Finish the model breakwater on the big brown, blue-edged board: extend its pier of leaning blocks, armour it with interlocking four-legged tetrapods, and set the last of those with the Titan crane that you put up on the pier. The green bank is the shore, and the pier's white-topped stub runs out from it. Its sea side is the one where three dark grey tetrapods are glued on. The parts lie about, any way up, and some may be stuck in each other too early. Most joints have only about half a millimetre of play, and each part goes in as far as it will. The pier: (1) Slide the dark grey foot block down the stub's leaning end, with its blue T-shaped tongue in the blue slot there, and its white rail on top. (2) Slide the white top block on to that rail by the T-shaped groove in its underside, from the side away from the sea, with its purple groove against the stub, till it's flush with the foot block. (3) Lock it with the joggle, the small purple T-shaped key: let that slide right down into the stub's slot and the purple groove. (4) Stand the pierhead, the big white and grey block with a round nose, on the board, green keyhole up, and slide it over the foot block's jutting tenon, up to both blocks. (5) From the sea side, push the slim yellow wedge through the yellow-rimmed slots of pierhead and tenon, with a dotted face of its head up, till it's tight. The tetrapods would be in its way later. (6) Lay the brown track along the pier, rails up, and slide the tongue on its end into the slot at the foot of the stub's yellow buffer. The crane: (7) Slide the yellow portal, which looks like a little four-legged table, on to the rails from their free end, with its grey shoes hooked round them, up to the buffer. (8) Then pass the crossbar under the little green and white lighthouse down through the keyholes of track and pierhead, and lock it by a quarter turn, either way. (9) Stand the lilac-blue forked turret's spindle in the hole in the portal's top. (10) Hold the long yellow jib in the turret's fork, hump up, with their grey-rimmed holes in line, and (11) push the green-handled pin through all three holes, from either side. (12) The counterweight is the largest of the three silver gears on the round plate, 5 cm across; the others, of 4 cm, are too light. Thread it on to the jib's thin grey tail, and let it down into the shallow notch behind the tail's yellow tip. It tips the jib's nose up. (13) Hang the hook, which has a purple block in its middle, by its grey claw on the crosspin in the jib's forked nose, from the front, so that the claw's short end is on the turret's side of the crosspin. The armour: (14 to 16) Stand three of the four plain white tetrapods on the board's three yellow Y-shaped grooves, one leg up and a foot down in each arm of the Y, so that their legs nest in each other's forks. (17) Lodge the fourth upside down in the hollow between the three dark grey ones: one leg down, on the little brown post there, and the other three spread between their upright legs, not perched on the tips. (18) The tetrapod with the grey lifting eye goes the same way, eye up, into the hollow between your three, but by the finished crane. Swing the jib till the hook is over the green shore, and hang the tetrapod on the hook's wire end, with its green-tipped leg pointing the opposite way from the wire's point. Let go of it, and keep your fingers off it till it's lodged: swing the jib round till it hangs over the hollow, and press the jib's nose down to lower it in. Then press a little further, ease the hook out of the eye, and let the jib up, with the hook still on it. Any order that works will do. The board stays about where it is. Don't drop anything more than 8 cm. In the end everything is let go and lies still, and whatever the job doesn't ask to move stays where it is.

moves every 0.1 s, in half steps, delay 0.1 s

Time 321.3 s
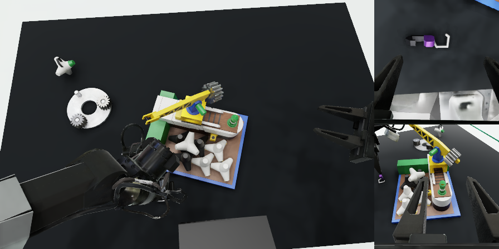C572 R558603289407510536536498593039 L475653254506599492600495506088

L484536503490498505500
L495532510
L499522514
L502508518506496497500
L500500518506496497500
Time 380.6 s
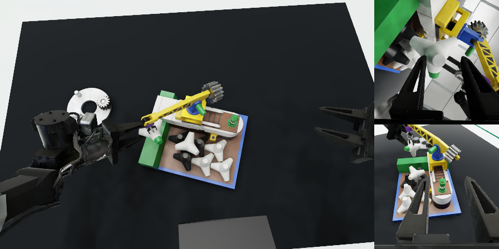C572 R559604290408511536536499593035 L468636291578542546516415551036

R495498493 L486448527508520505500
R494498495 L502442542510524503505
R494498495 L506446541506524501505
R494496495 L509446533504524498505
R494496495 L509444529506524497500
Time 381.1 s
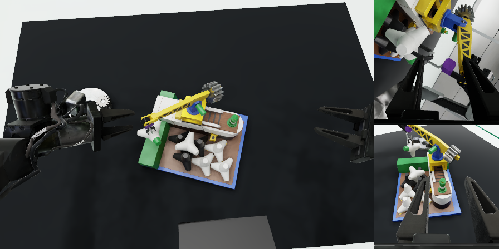C572 R559604290408511536536499593035 L467622296586541531527413541041

R495498493 L522456524509528495500
R495498493 L534470523509530493500
R494496495 L548496520507530491500
R494496495 L558516519507530491500
R495496493 L553524513505526490500
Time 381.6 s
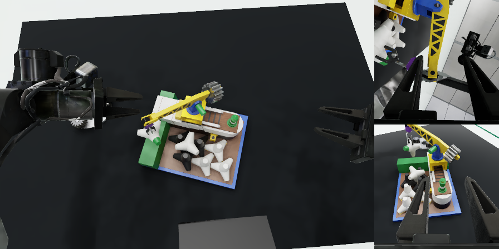C572 R559604290408512536536500593035 L476615300593534512531408525042

R495498493 L543522508503520492500
R494498495 L528516505501512494500
R494496495 L520508502502508496500
R494496495 L510504499
R495498493 L506500499
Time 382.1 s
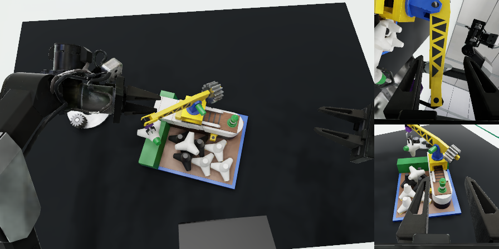C572 R559604290408512536536500593035 L482619302595530503529406520042

R495498493
R494496495
R494496495
R494496495
R495498493
R495498493
R494498495
R494496495
R494496495
R495498493
R495498493
R494496495
R494496495
R494498495
R495498493
R495498493
R494496495
R494496495
R494496495
R495498493
R495498493
R496498496
R496498496
R496498496 L512508499502502496500
R496498498 L524518498505502492500
R496498498 L531520495503502494500
R496498496 L531514493
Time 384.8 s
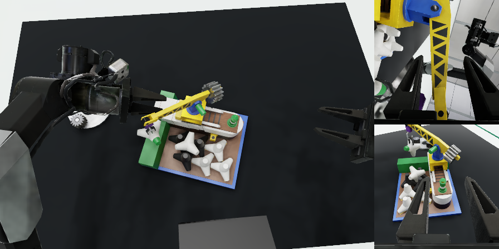C572 R559604289407511536536499593035 L486622301596527502526405517042

R496498496 L528502497
R496498496 L524500498
R496498498 L516502497
R496498498 L512504497
R496498496 L506502499
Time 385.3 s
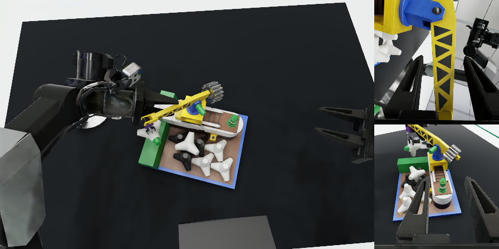C572 R559604289407512536536500593035 L492623301596526502526405516042

R496498496
R496498496 L500498500500500500460
R496498498 L500498500500500500460
R496498498 L500498500500500500473
R496498496 L500498500500498500477
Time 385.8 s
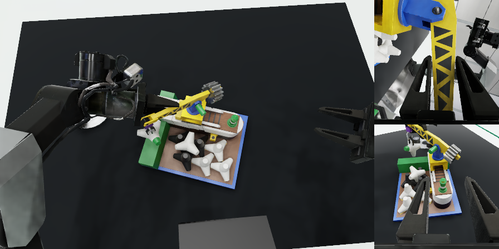C572 R559604289407512536536500593035 L492623301596526502526405516024

R496498496 L500498500500498500477
R496498498 L500500500500500500477
R496498498
R496498496
R496498496
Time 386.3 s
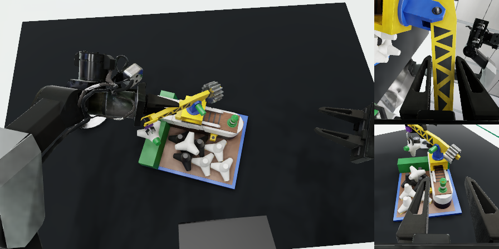C572 R559604289407512536536500593035 L492623301596526502526405517024

R496496498
R496496498
R496498498
R496498498
R496496496
R496498496
R496498498
R496498498
R496498498
R496498496
R496498496
R498498498
R498498498
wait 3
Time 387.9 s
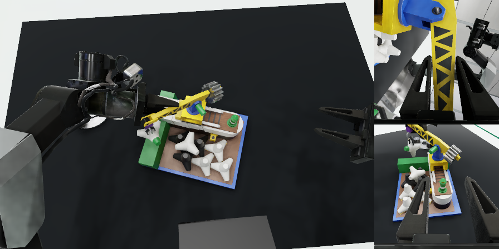C572 R559604289407511536536499593035 L492623301596526502525405517024

hold
L500500500500496500490
L500500498500492500490
L503500494502486500490
L503500492502482500490
L505498488502472502490
L509496487504464502490
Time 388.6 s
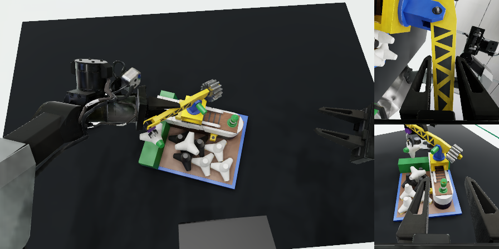C572 R559604289407511535535499594035 L494623300595526518522405522024

L512498481504454502490
L516496479502446500490
L520498480502438502490
L524500480502436502490
L528500482500434500490
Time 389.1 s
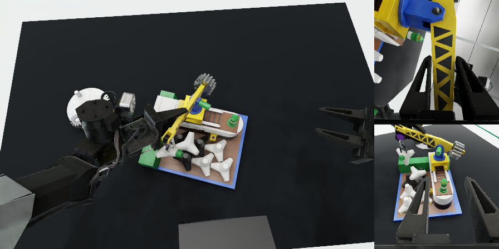C572 R559604289407511535535499594035 L498623297575527560511405530024

L531498487500434498490
L533500491500438498490
L532500497500444498490
L530504499500454498490
L528504503500462498490
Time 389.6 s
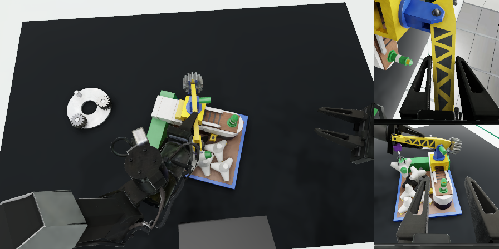C572 R559604289407511535535499594035 L504623296534528590494405532024

L522502504500470498490
L518504504498478498490
L514504501500486498490
L510500501500492498490
L506500501
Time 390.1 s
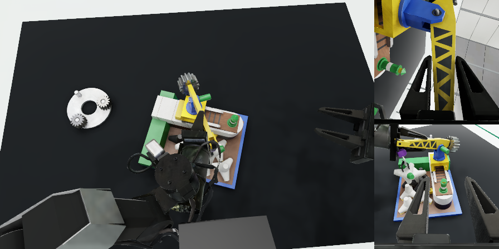C572 R559604289407511535535499594035 L507623297516528595488405530024

hold
hold
hold
L498498502500498498523
L496496504500498498523
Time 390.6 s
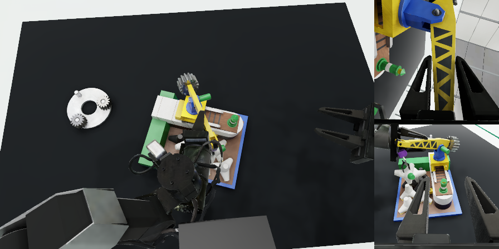C572 R559604289407511535535499594035 L507622297515528595487406530027

L496496502500498498518
hold
hold
hold
L493492471
L489484443
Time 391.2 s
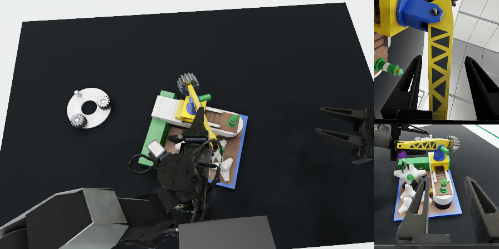C572 R559604289407511535535499594035 L506622296514528595485406530045

L484468454507516495500
L475456484513528489500
L456452520517530486500
L450452540517532486500
L445456535513532487500
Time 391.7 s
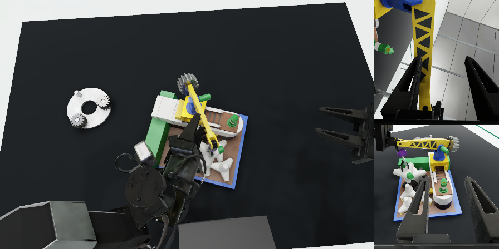C572 R559604289407511535535499594035 L502612294544514589483404523045

L444458523511534487500
L449462507511538489500
L454468498509538491500
L481488492507542491500
L503506492505546490500
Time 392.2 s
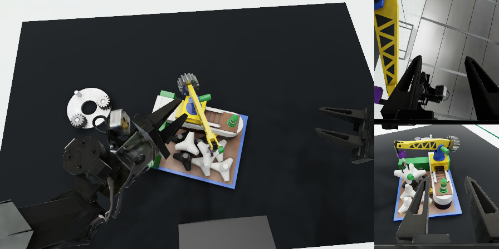C572 R559604289407511535535499594035 L495604294573501568481404522045

L523536494503550492495
L534558497501554494495
L531568495499548494500
L518568496496540496500
L509558495496532498500
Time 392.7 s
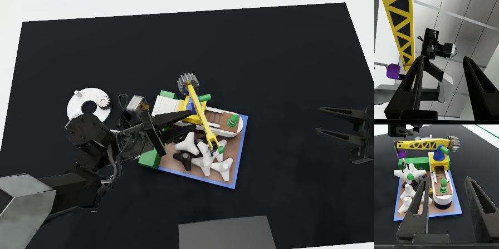C572 R559604289407511535535499594035 L502613289596492528485405527041

L502546496498524498500
L500530498498516498500
L498522500498510500500
L498512500
L498506502
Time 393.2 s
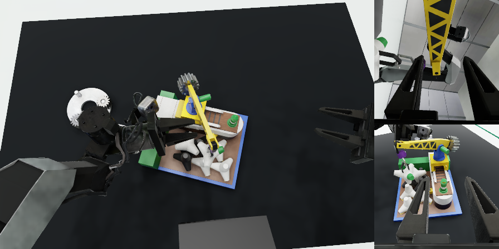C572 R559604289407511535535499594035 L502619288599491515487406530041

hold
hold
L514506501502508502500
L530510503506518505500
L538508503502514502500
L538502501
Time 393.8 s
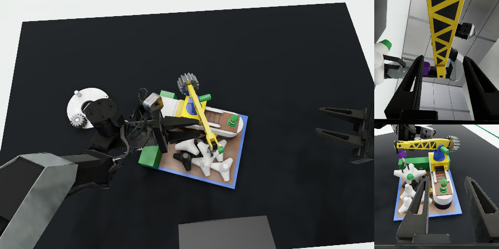C572 R559604289407511535535499594035 L506620289599493507491405528041

L528502499
L520502500
L512502501
L506502501
L502502500500500500460
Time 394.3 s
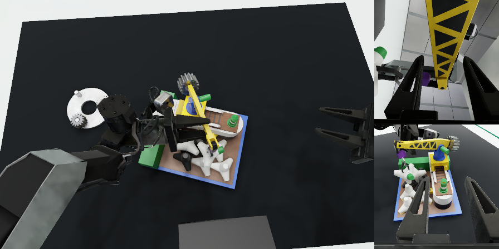C572 R559604289407511535535499594035 L510620289600492506491405529041

L502502498500500500460
L502502498500500500474
L502502500500500500481
L502502500500500500481
L502502498500500500481
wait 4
L502500500500496500490
L504500502
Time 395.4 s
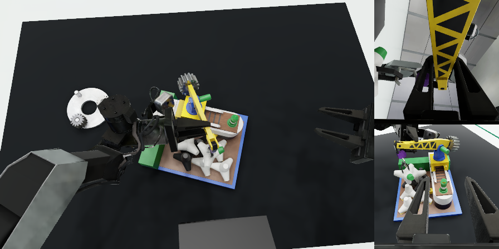C572 R559604289407511535535499594035 L511620289599492507490405529020

L506498505498488500490
L509498507496482500490
L510498505498482500490
L510498505496482500490
L506498505496486500490
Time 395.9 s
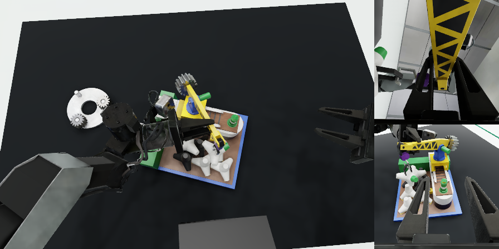C572 R559604289407511535535499594035 L513620291598492520486405529020

L504500502498492500490
hold
hold
hold
hold
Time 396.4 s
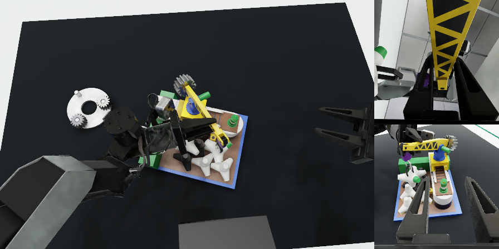C572 R559604289407511535535499594035 L514620291597492524485405529020

hold
L498502500502500500490
L498504498506500503490
L500506496508500505490
L500508496510500505490
L500512496513500507490
L500516496517502510490
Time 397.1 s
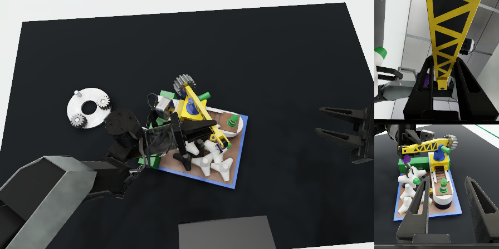C572 R559604289407511535535499594035 L514622290597493523488403522020

L503518494521502512490
L500522496523500512490
L500522496525500512490
L500524496525500514490
L500524498525502514490
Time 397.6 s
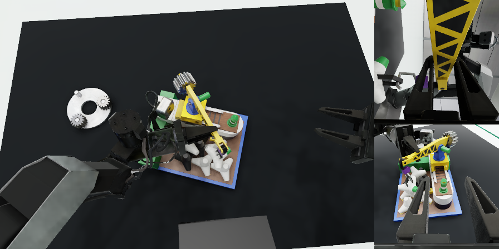C572 R559604289407511535535499594035 L514628289598500522501400498020

L500522498523502512490
L498520500521500512490
L498518500517500510490
L500514500515502507490
L498512502513502507490
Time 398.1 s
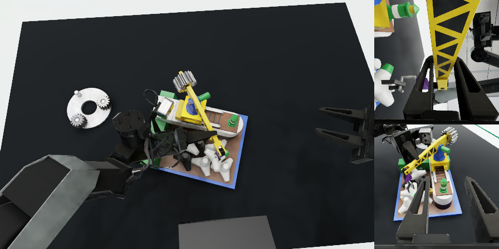C572 R559604289407511535535499594035 L514632289597505522509402483020

L498508502510500505490
L500504502506500503490
L500504500
hold
hold
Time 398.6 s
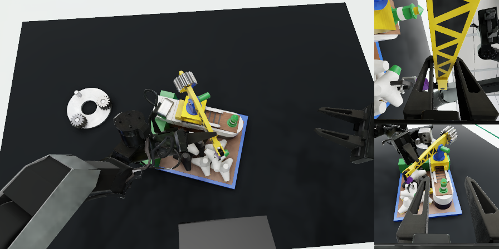C572 R559604289407511535535499594035 L514633289597506522511403479020

hold
hold
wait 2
L498502502504500502490
L498504502
L504502504502494500490
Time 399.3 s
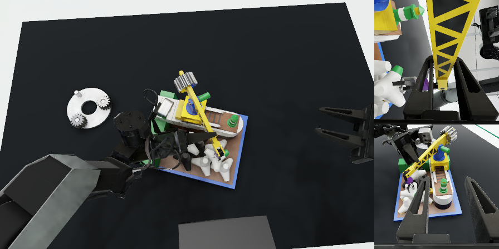C572 R559604289407511535535499594035 L514633289597507523512403477020

L507500507502490500490
L511498509502484500490
L513498509502480500490
L511498509502482500490
L509498507500486498490
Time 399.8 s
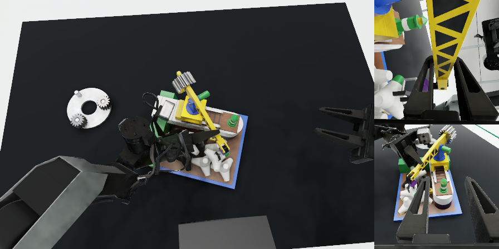C572 R559604289407511535535499594035 L517634291593507535516404477020

L506496505500490498490
L504498502500494500490
hold
hold
hold
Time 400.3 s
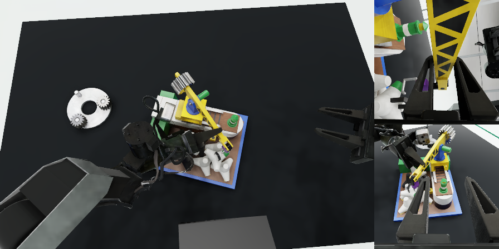C572 R559604289407511535535499594036 L517634292592507540517404478020

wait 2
L500494500498498498490
L500494500494498495490
L502490500491500491490
L502486498485500489490
L500478498477500484490
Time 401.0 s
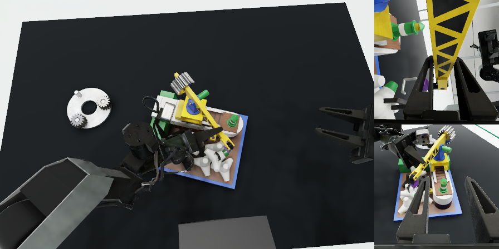C572 R559604289407511535535499594036 L518631292592504540509401488020

L500472500474498480490
L500466502470498475490
L498464504468500473490
L495468506470500475490
L493470507474500478490
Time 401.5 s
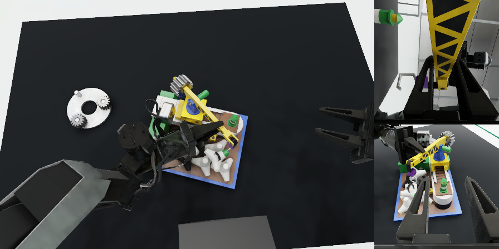C572 R559604289407511535535499594036 L517622292591494541487402516020

L493478505480500482490
L495484506483500486490
L495490506489500493490
L498494502492500495490
hold
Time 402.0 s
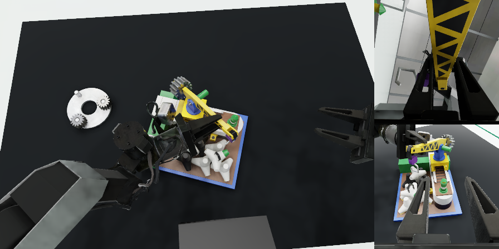C572 R559604289407511535535499594036 L517619294590491542478406526020

hold
hold
hold
L500502500500502500523
L500502500500502500523
L500502500500500502518
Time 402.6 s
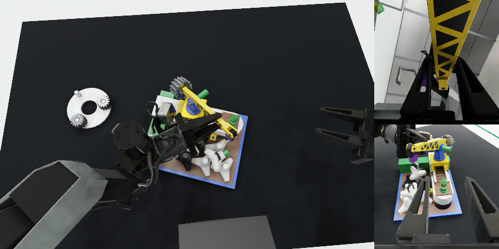C572 R559604289407511535535499594036 L516619294590491542478406527039

hold
hold
hold
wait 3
L481500490
L460504480
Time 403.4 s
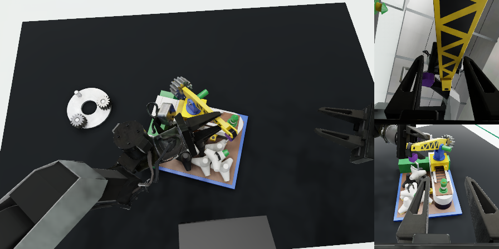C572 R559604289407511535535499594036 L516620293590492542479406527041

L446504477
L444504477
L446502477
L446502477
L450502477
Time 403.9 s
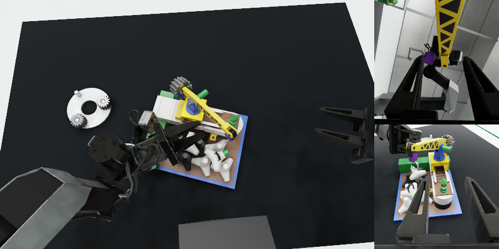C572 R559604289407511535535499594036 L502621287590492542479406527041

L454502480
L473502488
L488500495
hold
hold
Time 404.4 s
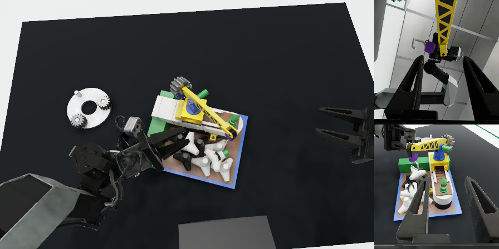C572 R559604289407511535535499594036 L497622285590492543479406527041

hold
hold
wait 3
R496506526498502500500
R494512550494504499500
R483522573490504497496
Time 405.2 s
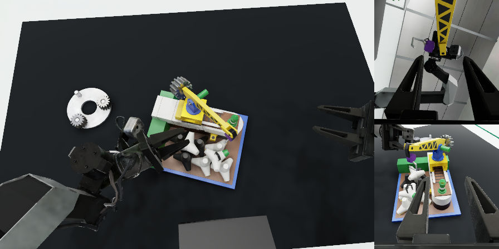C572 R558604293407512536536500593036 L497621285590492542479406527041

R477530582491504493500
R467538579489502489490
R461544573487500487491
R446552559486496483488
R435560550486492477491
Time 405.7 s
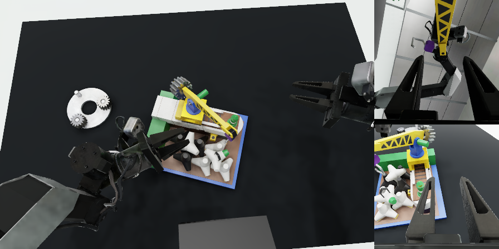C572 R548614312411528536538502593019 L497621285590492542479406527041

R417568531485486470489
R404576515487480469492
R397578489489470465493
R396580469489464461500
R407572460491466467500
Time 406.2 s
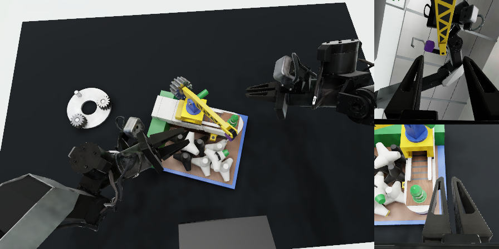C572 R527629311418555517520500598003 L497621285590492542479406527041

R417564460494470473500
R438556476497482484500
R449548491496492496500
R468538501
R480526504
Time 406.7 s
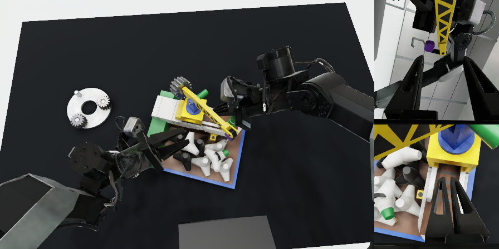C572 R512641306423564504506501600003 L497621285590492542479406527041

R490512503
R496504502
hold
hold
R496502504502502498500
R490502505504502498500
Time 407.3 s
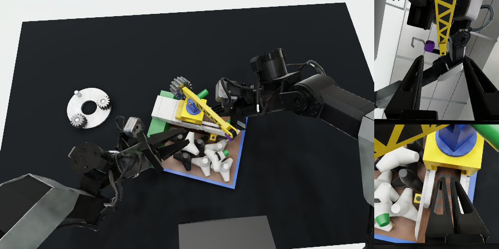C572 R511642306424565505507500600003 L497621285590492542479406527041

R486502503
R488502503
R490502503
R490504503
R488504501
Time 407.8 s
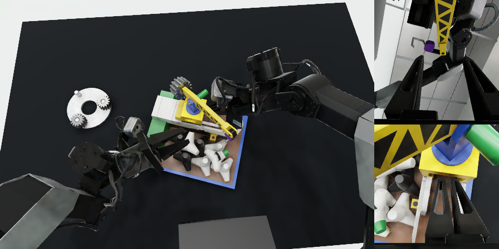C572 R509642307424565506507499600003 L497621285590492542479406527041

R486504501
R484502501
R500500500500500500500
hold
hold
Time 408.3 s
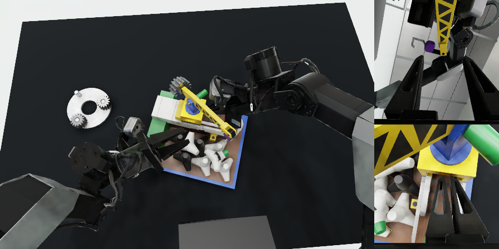C572 R509642307425566506508500600002 L497621285590492542479406527041

hold
hold
R518490496500498502500
R539482489500496504500
R553468489
